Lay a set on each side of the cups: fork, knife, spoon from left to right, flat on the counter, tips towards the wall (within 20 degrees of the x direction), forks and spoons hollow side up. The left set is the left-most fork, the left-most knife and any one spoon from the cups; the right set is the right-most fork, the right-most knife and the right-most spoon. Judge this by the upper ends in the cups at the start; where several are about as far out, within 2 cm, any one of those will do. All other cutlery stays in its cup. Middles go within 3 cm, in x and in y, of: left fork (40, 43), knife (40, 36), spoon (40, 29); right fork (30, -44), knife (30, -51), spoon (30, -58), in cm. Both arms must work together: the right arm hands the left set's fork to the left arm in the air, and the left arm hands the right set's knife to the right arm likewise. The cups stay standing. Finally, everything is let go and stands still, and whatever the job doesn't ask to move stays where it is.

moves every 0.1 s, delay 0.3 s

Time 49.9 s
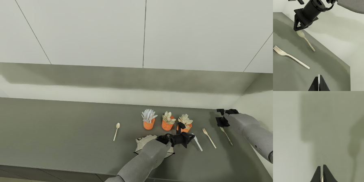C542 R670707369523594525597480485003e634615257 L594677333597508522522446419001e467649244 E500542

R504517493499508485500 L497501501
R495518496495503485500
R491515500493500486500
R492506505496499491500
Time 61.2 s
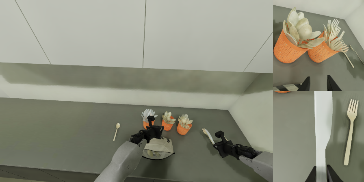C542 R635697328491584553594490532012e665592211 L540673347571538559568442455020e443653223 E500542

R551533523471516501500e469536558 L441501534490480508500
R554533533470518501500e460534579 L447502536490480508500
R547535533474517501500e459528582 L467505532492485506500
R541540530475516501500e456525584 L483508529494489504500
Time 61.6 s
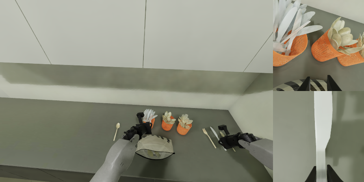C542 R648702333496594534598496521012e660599219 L519675356553552567581446477020e444654222 E500542

R531538525480513501500e460521575 L496509522496494502500
R523534522484510501500e464516565 L503509516498498500500
R516524521489508500500e471510553 L507507512
R511515518493505500500e478505541 L505507510
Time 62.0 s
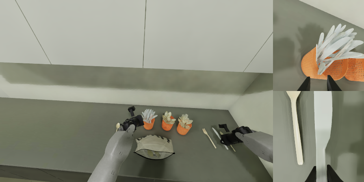C542 R658711337498598518599499512012e654606231 L505679368534563570588453500020e451653227 E500542

R506506515497503500500e487500527 L504505506e496496509
R502498512 L505501504e495497507
R500496505 L503499502
R503497501 L496500503
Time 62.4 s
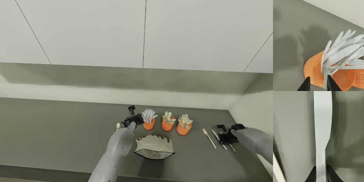C542 R662720340499600506600501506012e647610244 L506682372533564569588453502020e453653232 E500542

R503498499500500499515 L497500502
R502498500500500499515 L498500501
R501498499500500500511
L498499501
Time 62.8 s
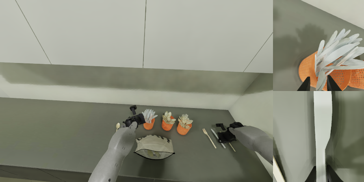C542 R661720342499600506600501505014e645610247 L508682372535564569588452500020e452652233 E500542

hold
hold
hold
hold
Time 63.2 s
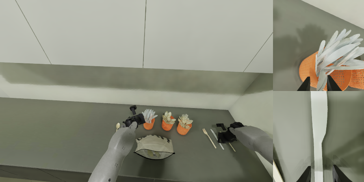C542 R662719342499600507600501505026e645610246 L508682373534564569588452501020e452652233 E500542

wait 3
R500495500 L500500501
R501491500 L500500503500501501500
R498477501501498500500 L501502506
R496465503501496500500 L502503509501502501500
R483454509503491501500 L505506509
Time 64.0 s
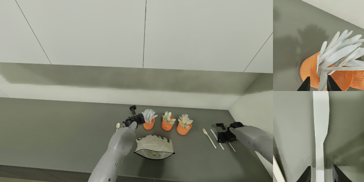C542 R661719342498600507600501505026e646609246 L507683373534564569588452501020e452652234 E500542

R473451512504487500500e522467495 L506508509
R458451520505484501495 L505508509
R451447532506483502495 L507506509
R444453535506483503495 L508504507
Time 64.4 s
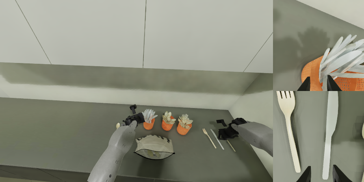C542 R656707343497600508599502514026e652603243 L507685376534564569589453499020e452651237 E500542

R441458533506483503500 L509502506
R439463532505484503500 L508500503
R437468531504484503500 L506499501
R435470534504485503500 L505498499
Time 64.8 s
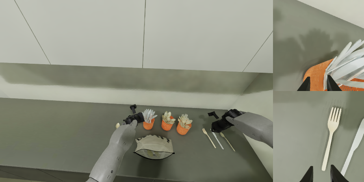C542 R637691352492599513593503536021e655595246 L507688380533564569589454500020e452650240 E500542

R434470536504485503500 L505499499
R433474536503488503500 L505498499499500500495
R432478535503490502500 L505498499499500500495
R433486535502494501500 L505498499500500500492
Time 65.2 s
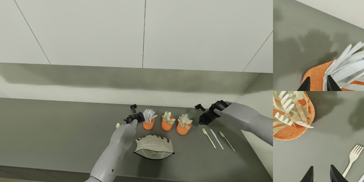C542 R614681362485598514584505555020e651593256 L508689381533564569589454500020e453650241 E500542

R435491535502497501500 L503498499500500499494
R447500531 L500499499500500500495
R457508525 L500499499500500500495
R476515513 L499497500500500500495
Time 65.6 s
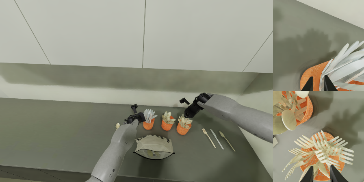C542 R589678373480597514577507564020e641592270 L509689380533564569589454500011e454650241 E500542

R490517507e487497513 L497494501
R499516502e493493509 L494490502
R501512502 L492487503
R498499510 L493488503
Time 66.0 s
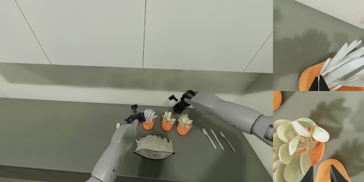C542 R573680381479597515576506565020e630594280 L509688380534564569589454500001e454650241 E500542

R499497508 L494490503
R497497504 L495494502
R499497503e499493504 L496496501
R499497503e500493504 L497498501
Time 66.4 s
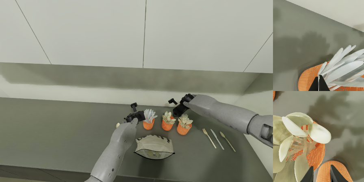C542 R574687380480597514576507564020e629594282 L509685381534564569588453499001e453650241 E500542

R500494504 L497498501
R500496503 L497499501
L496499501
L497498501
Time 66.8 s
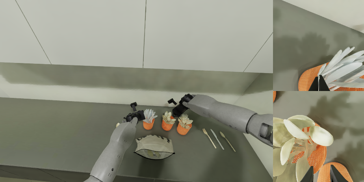C542 R574687381480597514576507565020e628593282 L508684381534564569588453499001e453650241 E500542

L498498500
hold
hold
hold
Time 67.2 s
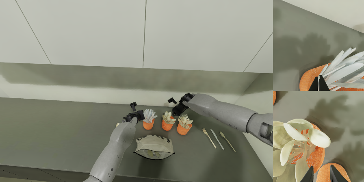C542 R574686382480597515576506565020e628593283 L507684382534564569589454500001e453650241 E500542

R500502500499502500500 L498495501
R501504500499504499500 L495491502
R500510499498506498500 L490479505
R499515498497507499500 L486469508
R498523494497504499500 L482457511
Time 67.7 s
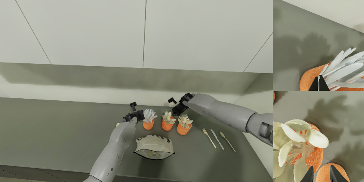C542 R574687382481597515577506563020e628593283 L507683382534564569589454500001e452650242 E500542

R497525492497502500500e491505503 L481452512
R497523493e492502504 L479448510500501500500e482490516
R498516498 L477447508499501501500e477488519
R497506504 L462457503496502505500
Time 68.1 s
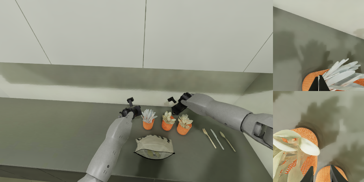C542 R574690384483597516582505558020e625595284 L501672384534564569589454500001e450649244 E500542

R497505502 L451470498493503507500
R498504499 L443495488490504508500e449484506
R499503498 L439514482489504509500e426477502
R500502497 L431531476487504510500e409469497
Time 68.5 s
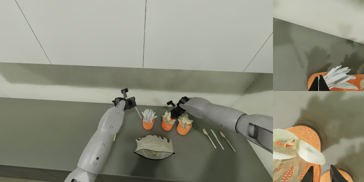C542 R574697383484598514582506557020e622597285 L490655386533569565590456500001e442645249 E500542

R500502497 L416538474486503512500e402460495
R500502497500500500495 L408546472485503513500e402454493
R500502497500500500495 L402554470483503514500e404449492
R501501498500500500493 L403565468483504514500e415450492
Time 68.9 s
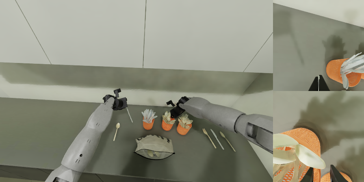C542 R573697384483598514582506557020e621597285 L476658381532577555593462500001e426641250 E500542

R500501498499500500494 L403572468483503513500e427453492
R500501498499500500495 L414571474486502512500e442460495
R500501498500500500495 L428567480489500510500e458467498
R501501499500500500495 L449551493494499504500e475476504
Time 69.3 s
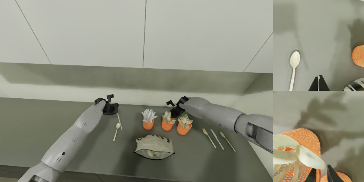C542 R573697384483598515582505557011e621597285 L459670374526586544596471499001e407632249 E500542

L473530507498499498500
L491517520501499490500
L498521523501499486500
R501499499500500500506 L498530519500499485500e509492522
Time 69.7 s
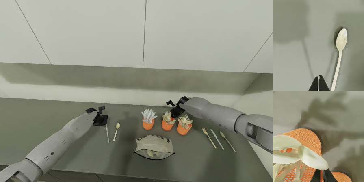C542 R573697384483598514582506557004e621597285 L438694367520593531598479500001e394622249 E500542

R500498499 L498533517500499485500e513492525
R498497500 L501531516500499486506
R496496501 L503529518500499487500
R493496503 L512528512500500491500
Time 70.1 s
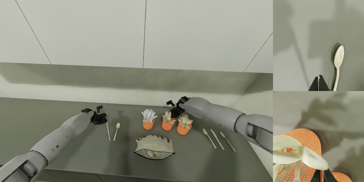C542 R573697384483598514582506557004e621597285 L437702375540586533591458500001e397621256 E500542

R491496505 L516526509500500494500
R489497506 L516518505501500497500
R488496507 L511513503
R490496507 L507507500
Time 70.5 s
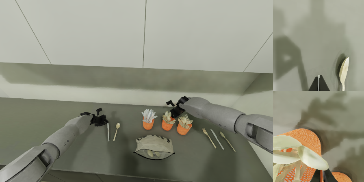C542 R573697384483598514582506557004e621597286 L438713380553578533582443501001e406621264 E500542

R492497505 L502504500
R494498503 L500502500e498494504
R496497502 Le497493504
R497497502 L499499501500500501514
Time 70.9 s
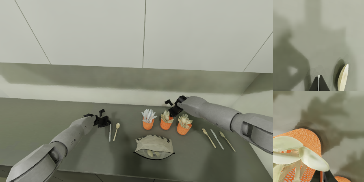C542 R570697386483598514582506556004e618598287 L442717381555576534581441501001e411623267 E500542

R497498501 L497497503501500501514
R497498501 L500500499500500500510
R497497501 L500501498
R497497501
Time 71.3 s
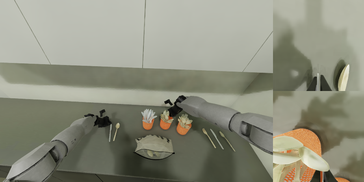C542 R569697386483597514582506556004e617598287 L443717381555577533581442501009e411622268 E500542

R497497501
R497497501500500500516 L500498501
R498497501500500500516 L500498501
R497497501500499500511
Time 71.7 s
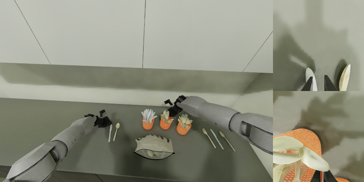C542 R569697386483597514582506556004e617598287 L443718381555577533581442501014e411622268 E500542

R499497502
R500496503
R500496503
R500497502
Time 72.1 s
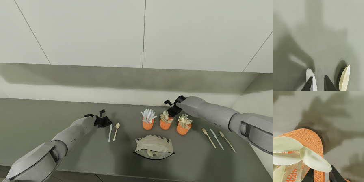C542 R569697386483598514582506557018e617598288 L443718381555577533581442501014e411622268 E500542

R500497501
R500497501
R500497501
R500498501
R500498501
R500497501
R500497501
R500497501
R500498500
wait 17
R501494500
R502489499
R504477498
R509468498501501499500
R509458492504501493500
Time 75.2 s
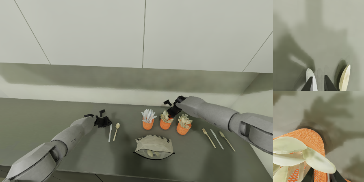C542 R568697385483598513581506558018e618597287 L443718381555577533581442501014e411622268 E500542

R509455486506501488500
R503456471508500481508
R504456465512500474508e523449502
R502465459515500470505e518472496
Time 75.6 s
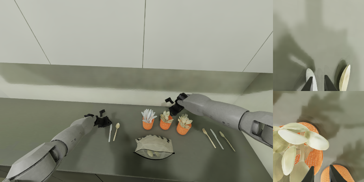C542 R570687382490598516582499557018e625591286 L443718381555577533581442501014e411622268 E500542

R503476453517501468500e513496490
R508494458515501472500e508513488
R511508463512501475500e504522487
R511518472507501483500e501525488
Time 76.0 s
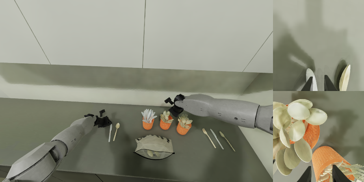C542 R571676375512595528580474554025e631580286 L443718381555577533581442501014e411622268 E500542

R507526481502500492500e499523490
R504524491
R504513501
R503505503
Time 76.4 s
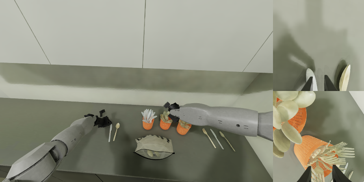C542 R575676368535584541571447548025e632584284 L443718381555577533581442501014e411622268 E500542

R500503501
R499502499e500505497
Re500505497
R500503497
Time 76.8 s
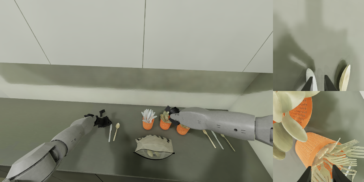C542 R577681367536584540570447548025e632588282 L443718381555577533581442501014e411622268 E500542

R501506494
R501505495
hold
hold
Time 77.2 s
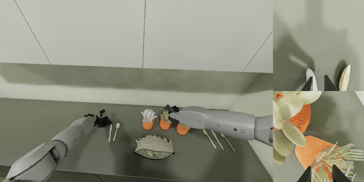C542 R576680368535584541571447547025e631588282 L443718381555577533581442501014e411622268 E500542

R500498501
hold
hold
R500498500
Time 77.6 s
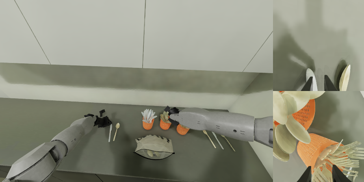C542 R576682367536584540571448548025e631589282 L443718381555577533581442501014e411622268 E500542

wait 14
R501499501501503500500
R502500502502505500500
R503504502503508500500
R503507502504509500500
R502509501503506501500
R502506504502503500500
R503502505
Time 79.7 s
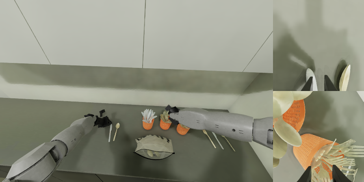C542 R578682368539583540574445540025e630591282 L443718381555577533581442501014e411622268 E500542

R503499506
R500498503
R499498502e500503497
R499498502e500503497
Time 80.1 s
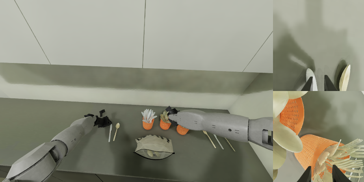C542 R579685369541582540575445535025e629592283 L443718381555577533581442501014e411622268 E500542

hold
R501501498
hold
R499497501
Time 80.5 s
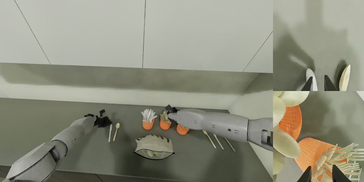C542 R578684370541582541576445534025e628593282 L443718381555577533581442501014e411622268 E500542

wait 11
R501501501
R502502501
R504506503
R504508504
R504508505
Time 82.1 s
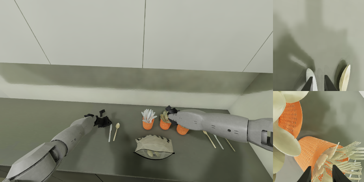C542 R579685370541582540576444535025e628593282 L443718381555577533581442501014e411622268 E500542

R504508503e498508496
R502505502500500500495e499508495
R502505498499500500495
R501501499499500500492
